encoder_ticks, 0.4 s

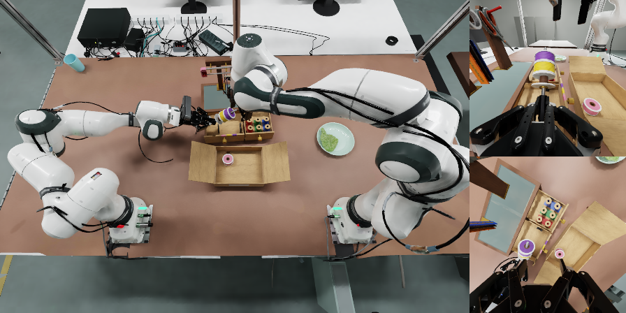R joints 56 16 -5 -97 6 116 106, 386 3 272, -2 8 -100, -83 -55 -3, 78. L joints 54 82 -64 -137 67 176 36, 438 130 120, 7 -90 -43, -100 -8 0, 18. Camera -110 8 1027, 37 1 -93, 0 -100 -1
2687,2226,1992,941,2121,3369,3250,78,2658,2984,1318,488,2815,4052,2456,18

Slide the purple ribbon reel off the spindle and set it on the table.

2696,2285,1969,1025,2154,3356,3482,78,2671,2968,1312,466,2798,4056,2468,0
